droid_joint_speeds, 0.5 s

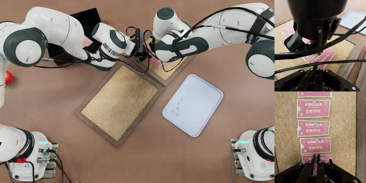R joints 34 38 8 -105 -9 143 93, 477 -91 28, 1 0 -100, -70 -71 0, 9. L joints -19 52 -31 -99 -65 167 119, 484 -42 21, -1 -72 -70, -100 1 0, 0. Camera -91 12 1038, 34 1 -94, 0 -100 -1

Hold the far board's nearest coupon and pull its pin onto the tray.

[-0.15, -0.68, 0.04, -1.05, 0.12, 0.39, -0.14, 1.00, 0.00, -0.05, 0.02, -0.02, 0.02, -0.02, -0.04, 1.00]
